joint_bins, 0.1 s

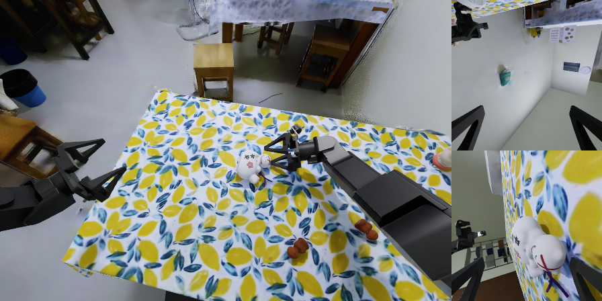R joints -27 20 36 -42 -103 24 68, 551 -123 62, 6 93 -37, -2 -37 -93, 99. L joints 54 -72 -116 97 -123 -1 -53, 449 300 234, 70 -72 -4, 72 69 4, 99. Torso joints 20. Base. Camera 219 24 646, 52 1 -86, 1 -100 0

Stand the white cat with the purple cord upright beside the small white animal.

122 123 130 141 127 137 135 255 128 128 128 128 128 128 128 254 128 128 128 128
